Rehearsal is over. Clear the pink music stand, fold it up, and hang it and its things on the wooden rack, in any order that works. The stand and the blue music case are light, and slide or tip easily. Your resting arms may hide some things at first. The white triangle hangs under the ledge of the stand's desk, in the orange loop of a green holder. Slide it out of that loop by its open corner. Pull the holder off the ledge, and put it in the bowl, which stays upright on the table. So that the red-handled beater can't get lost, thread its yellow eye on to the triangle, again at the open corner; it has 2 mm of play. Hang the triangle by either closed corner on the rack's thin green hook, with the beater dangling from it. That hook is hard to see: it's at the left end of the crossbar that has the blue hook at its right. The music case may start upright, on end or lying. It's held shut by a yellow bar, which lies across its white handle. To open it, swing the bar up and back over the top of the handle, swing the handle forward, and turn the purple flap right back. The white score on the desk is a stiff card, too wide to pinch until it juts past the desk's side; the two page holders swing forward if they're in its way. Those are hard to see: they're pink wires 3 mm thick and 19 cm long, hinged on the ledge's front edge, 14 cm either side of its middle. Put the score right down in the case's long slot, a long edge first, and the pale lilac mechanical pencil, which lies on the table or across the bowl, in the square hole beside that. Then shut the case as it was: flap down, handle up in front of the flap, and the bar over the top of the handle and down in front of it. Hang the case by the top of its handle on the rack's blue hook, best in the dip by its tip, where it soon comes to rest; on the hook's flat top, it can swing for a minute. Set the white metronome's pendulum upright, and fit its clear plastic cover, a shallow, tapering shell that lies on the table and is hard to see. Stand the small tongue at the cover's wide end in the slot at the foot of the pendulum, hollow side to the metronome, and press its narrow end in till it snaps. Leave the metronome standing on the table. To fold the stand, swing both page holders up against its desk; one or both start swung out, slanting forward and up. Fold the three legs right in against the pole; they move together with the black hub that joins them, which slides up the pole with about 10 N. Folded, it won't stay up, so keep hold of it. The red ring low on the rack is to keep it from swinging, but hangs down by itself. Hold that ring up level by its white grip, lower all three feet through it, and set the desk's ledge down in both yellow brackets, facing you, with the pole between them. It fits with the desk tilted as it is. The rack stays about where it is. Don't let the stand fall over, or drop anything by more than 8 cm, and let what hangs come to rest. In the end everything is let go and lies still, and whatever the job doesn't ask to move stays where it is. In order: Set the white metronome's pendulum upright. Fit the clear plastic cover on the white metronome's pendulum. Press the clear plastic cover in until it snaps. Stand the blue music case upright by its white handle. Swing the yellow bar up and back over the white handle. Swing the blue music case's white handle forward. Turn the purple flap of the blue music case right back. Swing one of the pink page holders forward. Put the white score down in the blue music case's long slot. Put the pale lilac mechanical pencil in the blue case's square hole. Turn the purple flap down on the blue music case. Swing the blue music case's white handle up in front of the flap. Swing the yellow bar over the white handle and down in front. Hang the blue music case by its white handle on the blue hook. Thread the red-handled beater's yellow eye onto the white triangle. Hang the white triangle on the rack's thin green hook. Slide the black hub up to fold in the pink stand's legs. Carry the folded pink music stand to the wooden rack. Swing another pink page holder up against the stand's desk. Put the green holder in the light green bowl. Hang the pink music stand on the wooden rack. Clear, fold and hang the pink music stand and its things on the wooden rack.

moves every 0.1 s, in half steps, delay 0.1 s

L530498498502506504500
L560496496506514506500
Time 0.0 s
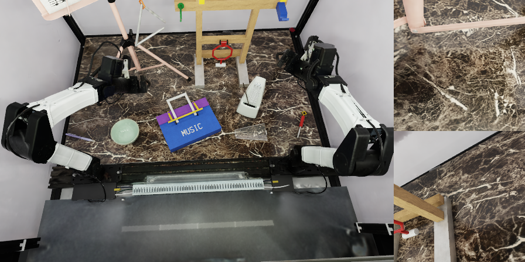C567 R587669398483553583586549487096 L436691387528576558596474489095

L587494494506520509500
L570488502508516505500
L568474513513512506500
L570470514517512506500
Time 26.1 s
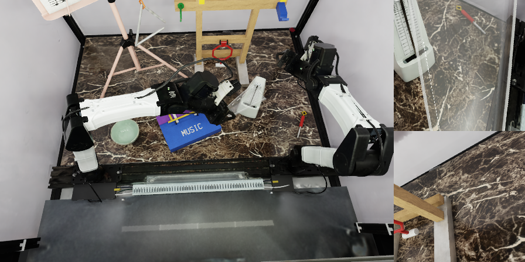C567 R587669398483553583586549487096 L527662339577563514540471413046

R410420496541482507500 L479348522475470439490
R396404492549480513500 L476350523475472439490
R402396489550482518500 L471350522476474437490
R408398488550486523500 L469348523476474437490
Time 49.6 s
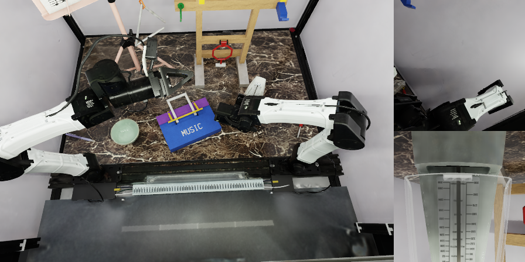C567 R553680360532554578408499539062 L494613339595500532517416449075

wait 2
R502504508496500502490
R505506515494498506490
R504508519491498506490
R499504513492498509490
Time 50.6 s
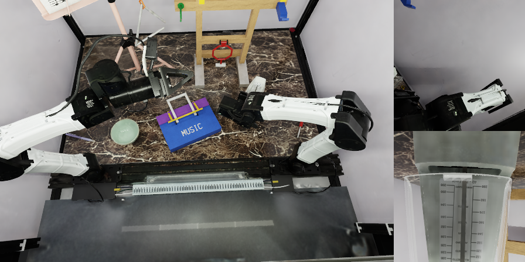C567 R555682364533556576408501539062 L494613339595500532517416449075

R492504509490496512490
R486504503492496512490
R487502501496496509490
R488500500496496509490
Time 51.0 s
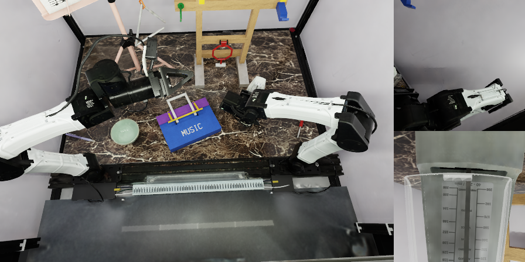C567 R556683365532559574408502538062 L494613339595500532517416449075

R488500500496498509490
R489500498498498511490
R491498499499498509490
R493498500500500507490
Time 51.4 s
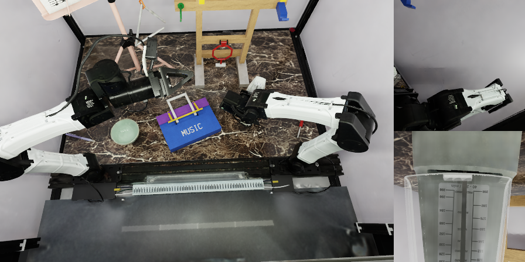C567 R556683365530560574407501537062 L494613339595500532517416449075

R496498500
hold
hold
hold
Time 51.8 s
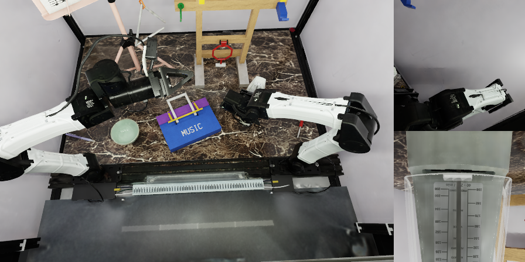C567 R555683365528561574407498537062 L494613339595500532517416449075

R501502503
R500504507498500499490
R502506511
R503508514497500501490
R501512510
R500518504
R501516503
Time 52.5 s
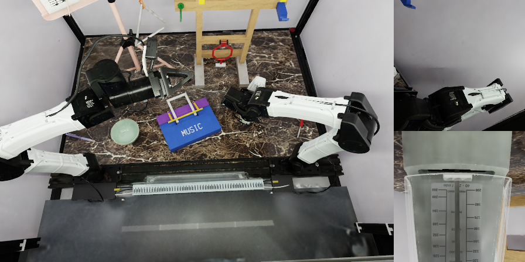C567 R555683366528562573407498538062 L494613339595500532517416449075

R502514501
R502508501499500497525
R502508501499500497525
R502506501499500497524
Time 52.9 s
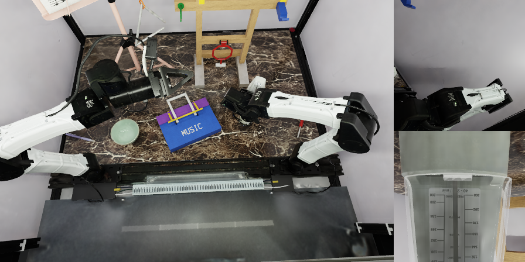C567 R555684366527562573407497537073 L494613339595500532517416449075

R502508501
R502508501
R504506500
R502504501
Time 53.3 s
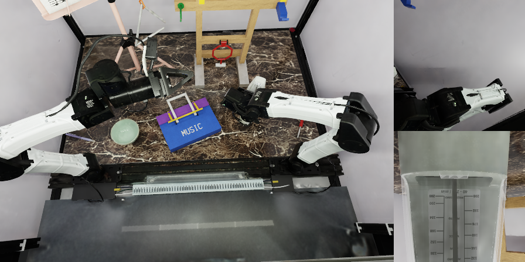C567 R555685366528562573407497537086 L494613339595500532517416449075

hold
hold
hold
hold
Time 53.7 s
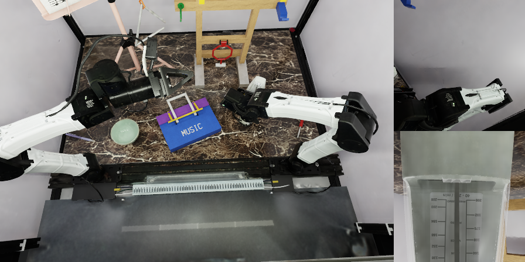C567 R555685366528563573407498537086 L494613339595500532517416449075

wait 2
R494484484
R488472466
R481456452499500502500
R475442443498502506500
R483444456491508518500
R497454467481512526500
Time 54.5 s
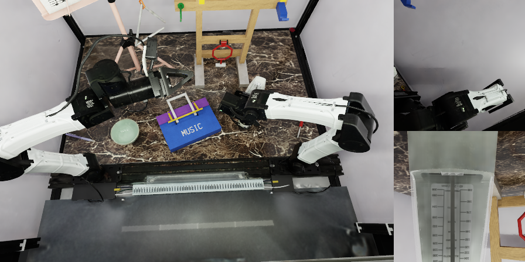C567 R552680361526563573407497536086 L494613339595500532517416449075

R507466478473514535500
R505468482469514544500
R503462485469514551500
R494462484468510553500
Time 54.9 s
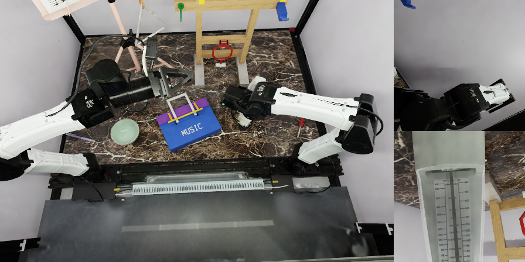C567 R552676359521573565410488543086 L494613339595500532517416449075

R489464484468508553500
R486464481468506553500
R486464484471506553500
R485462483474508555500
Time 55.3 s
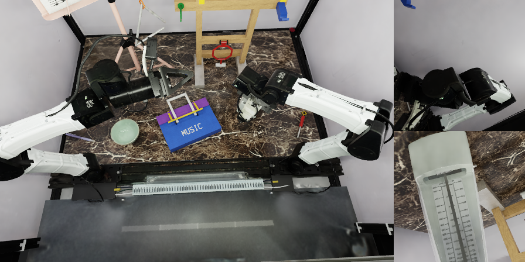C567 R553672359508584553418475552086 L494613339595500532517416449075

R485460486476512556500
R484458487478514557500
R485458493479518555500
R485458493479522555500
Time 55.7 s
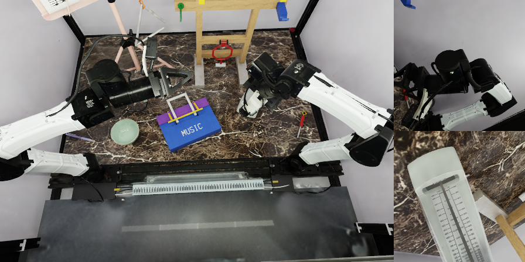C567 R554669359494590543429465562086 L494613339595500532517416449075

R486458496480526554500
R486458496481528555500
R488458497481530555500
R489456498481532555500
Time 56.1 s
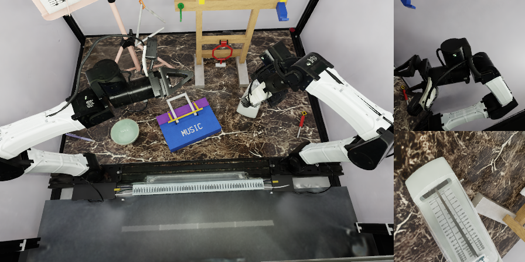C567 R556667361483591537447460574086 L494613339595500532517416449075

R488456500481532555496
R487454501482532553500
R486456500482532553495
R487454501482532553500
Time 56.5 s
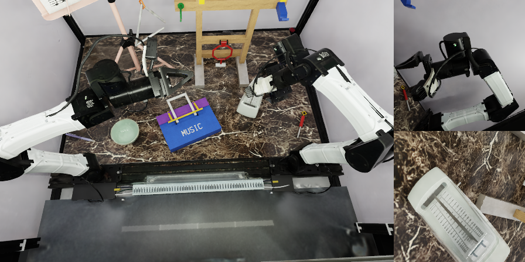C567 R558665362473590533469459586083 L494613339595500532517416449075

R486454503482534553500
R488454504481534552500
R487456506481534552500
R487458506481532552500
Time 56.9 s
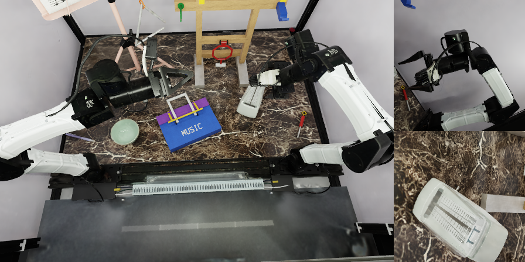C567 R561664364464588531493465593081 L494613339595500532517416449075

R488462507479532551500
R487468509477532550500
R489478510474532548500
R491486511472530546500
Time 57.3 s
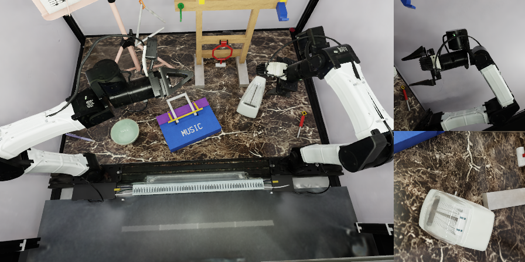C567 R563662366455584530517475595081 L494613339595500532517416449075

R492500512469530544500
R495508511467530543500
R488506504476520537500
R482496502486510529500
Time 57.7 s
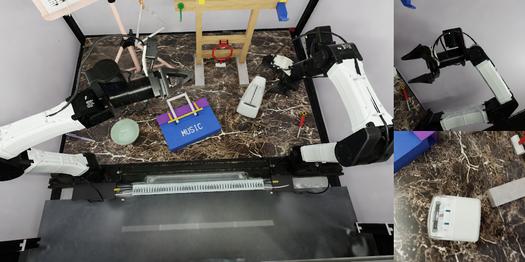C567 R566664368449581527536491593081 L494613339595500532517416449075

R465498503495502523500
R455506507500498519500
R450518511499498516500
R450518511500498514500
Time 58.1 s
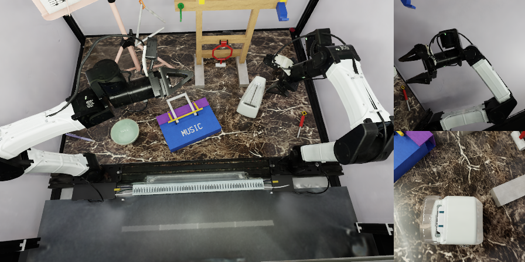C567 R565667369446580526540497591081 L494613339595500532517416449075

R454510513502498516500
R464502512503500514500
R469500511502500511500
R468500508502498511500
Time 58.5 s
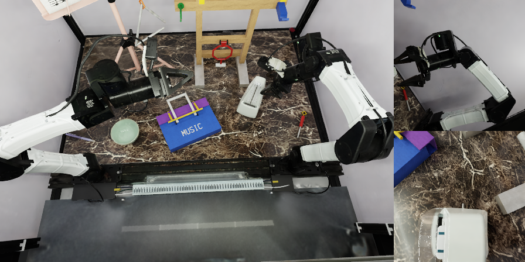C567 R562671370445579526540498591081 L494613339595500532517416449075

R467502507501498510500
R470506507501498510500
R470506507502498508500
R472504506502498508500
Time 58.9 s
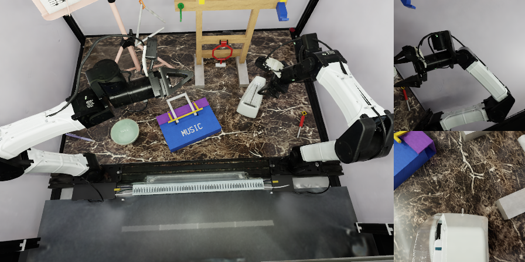C567 R560672371444579526540499592081 L494613339595500532517416449075

R476498504502498508500
R479494503502498508500
R481492500502498508500
R481492500500498507500
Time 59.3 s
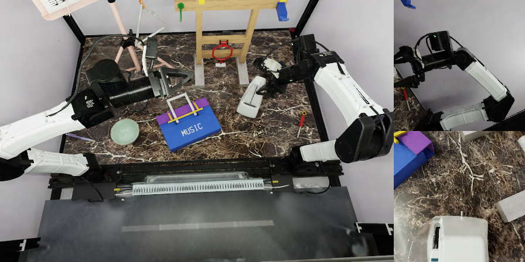C567 R559673372444578526540498591081 L494613339595500532517416449075

R482494498500498507500
R482492498500498507500
R487494499500498507500
R492494497498498506500
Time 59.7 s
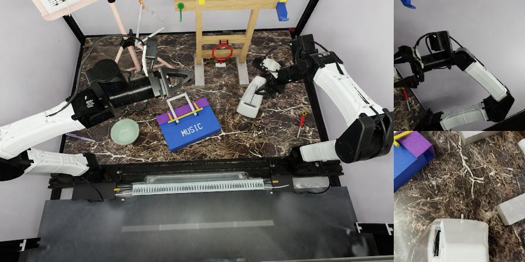C567 R558673372443578527540498591081 L494613339595500532517416449075

R495496497
R497496498
hold
hold
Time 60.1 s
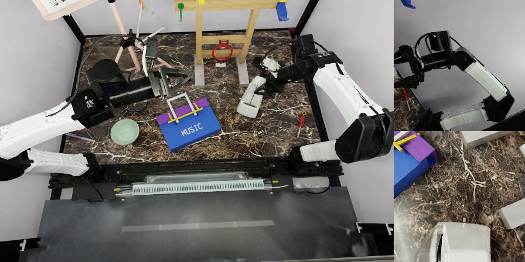C567 R557673372441576526540499592081 L494613339595500532517416449075

hold
hold
R503498499501500498495
R503498499501500498495
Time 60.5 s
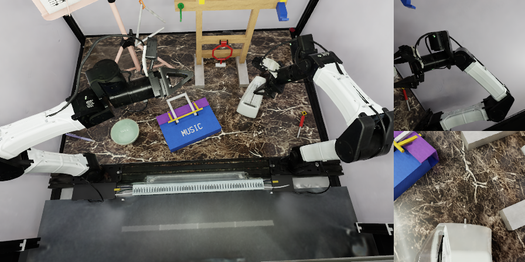C567 R556673372441576525539500592080 L494613339595500532517416449075

R503498499501500498490
R503498499501500498490
R502498501501500498490
R502498501501500498490
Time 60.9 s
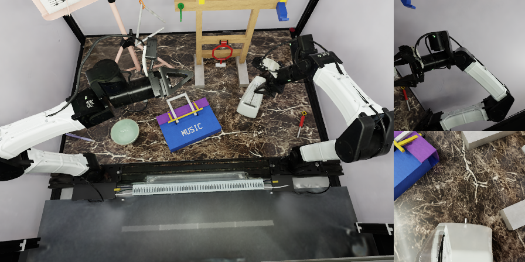C567 R556673372441576525539500592068 L494613339595500532517416449075

R502498501503500499490
R501498503503500499490
R501498503503500499490
R501498503503500499490
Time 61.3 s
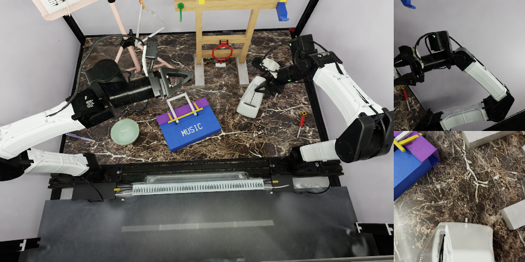C567 R556673371441577525539501592055 L494613339595500532517416449075

R502498501503500499490
R500498500500500500490
R500498500500500500495
R500498500500500500495
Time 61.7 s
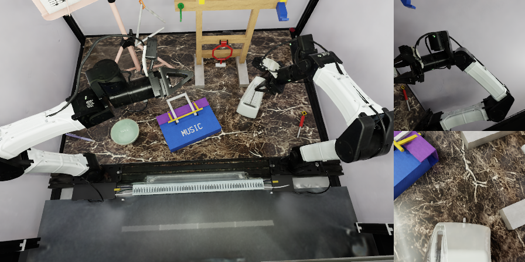C567 R556673372441577525540500592050 L494613339595500532517416449075

R500498500500500500495
R500498500500500500505
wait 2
R500498500500500500525
R500498500500500500525
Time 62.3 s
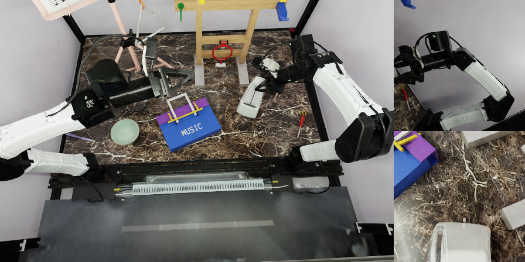C567 R556673372441577525540500592052 L494613339595500532517416449075

R500498500500500500519
hold
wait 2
R516480494
R531462489
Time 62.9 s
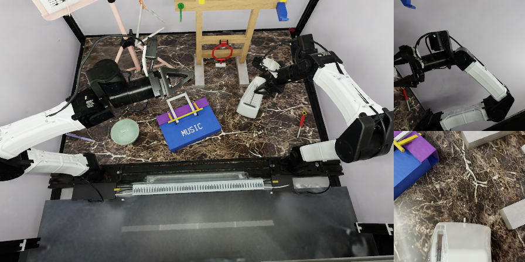C567 R556673372441577525539500592073 L494613339595500532517416449075

R542446482
R548438474
R530458469
R511480472496494502500
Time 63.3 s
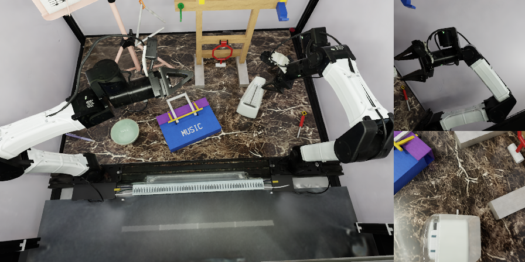C567 R563664372442577528541497591073 L494613339595500532517416449075

R498500477493494503500
R496506483493496503500
R497504491
R495502492
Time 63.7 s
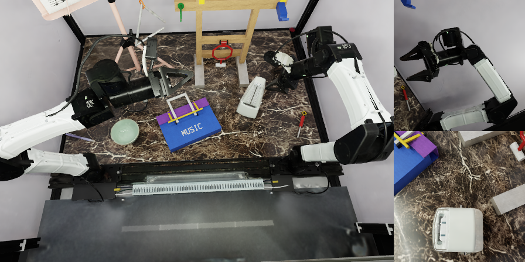C567 R564663369442577527540498592073 L494613339595500532517416449075

R496502495
R498502496
hold
hold
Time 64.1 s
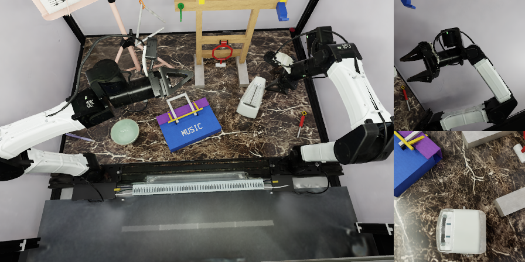C567 R563663368441577525539499592073 L494613339595500532517416449075

R501504498
R502504501
R503504499
R503504499
R500504500
R500504500
